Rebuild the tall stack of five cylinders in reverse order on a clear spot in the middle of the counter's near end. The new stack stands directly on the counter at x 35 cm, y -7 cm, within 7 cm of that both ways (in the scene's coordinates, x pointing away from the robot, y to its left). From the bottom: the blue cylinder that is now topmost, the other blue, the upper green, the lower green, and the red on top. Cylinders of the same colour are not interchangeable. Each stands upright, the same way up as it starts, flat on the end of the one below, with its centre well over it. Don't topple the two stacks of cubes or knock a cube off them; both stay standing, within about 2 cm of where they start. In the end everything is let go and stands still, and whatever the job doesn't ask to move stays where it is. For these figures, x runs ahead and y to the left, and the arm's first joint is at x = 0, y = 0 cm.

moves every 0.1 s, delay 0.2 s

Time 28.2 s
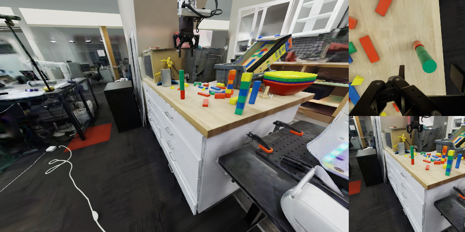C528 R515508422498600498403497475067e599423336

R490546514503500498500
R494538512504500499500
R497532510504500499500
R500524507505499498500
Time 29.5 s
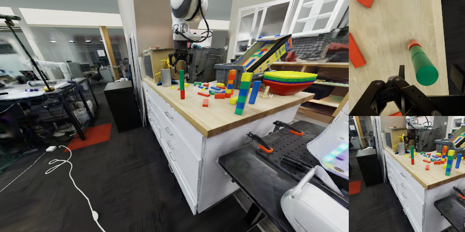C528 R509528426499600497403498476067e593430346

R502502501
R502500501
R502498500
R502497500
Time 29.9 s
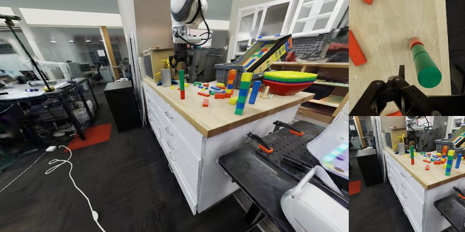C528 R510530427500600499403500475067e592431346

R501497499
R501497499
R501498499
R501499498
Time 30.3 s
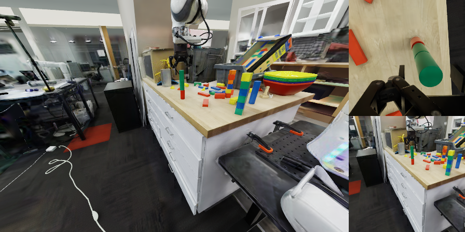C528 R510530427500600500403500476067e592430345

hold
hold
hold
hold
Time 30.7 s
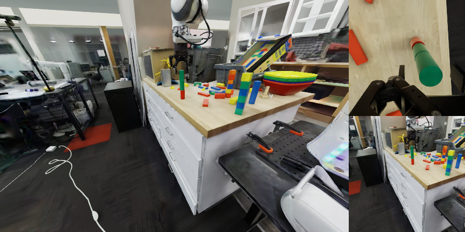C528 R510529427500600500403500476067e593430345

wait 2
R500500500500500500460
R500501500500500500460
R500500500500500500460
R499500500500500500460
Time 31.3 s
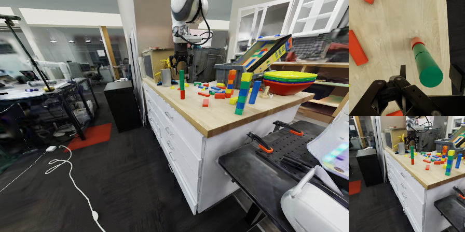C528 R510529427500600500403500476059e593430345

R499499500500500500460
R499499500500500500464
R500494500500500500470
R500488500500500500470
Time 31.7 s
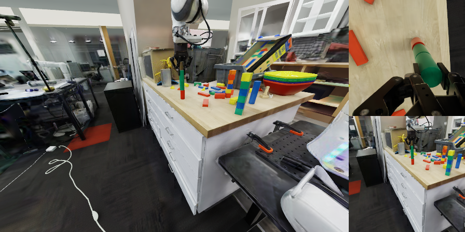C528 R510529427500600500403500476030e593430345

R509482497500500500470
R517477493
R537477485
R554479477
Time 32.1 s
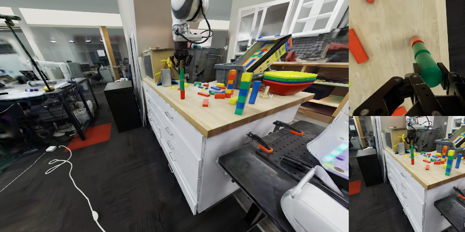C528 R510527427500600501403500476030e594429343

R571484469
R582487464497498501490
R587491460498498501490
R587494459499498502490
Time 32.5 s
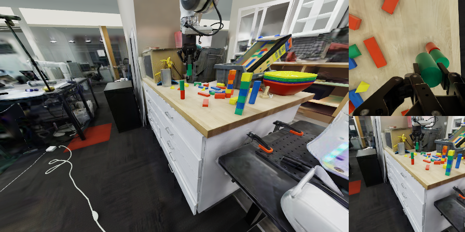C528 R525521423502600501403502477030e601422335

R586497458500498503490
R584499458501498503490
R583500459501498503490
R582501460501497503490
